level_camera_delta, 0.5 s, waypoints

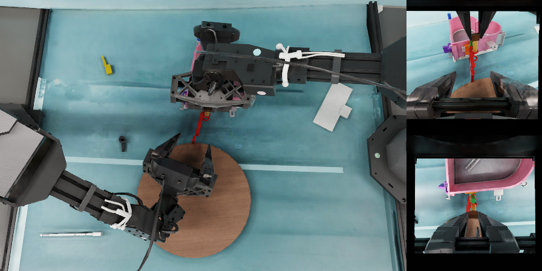R 41 720 270, 0 100 2, 100 0 -7, 17. L 9 761 199, 35 27 90, 93 0 -36, 64. Camera 815, 4 96 27, 100 -4 0

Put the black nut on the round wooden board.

R499511501502500501483 L500500500500500500501
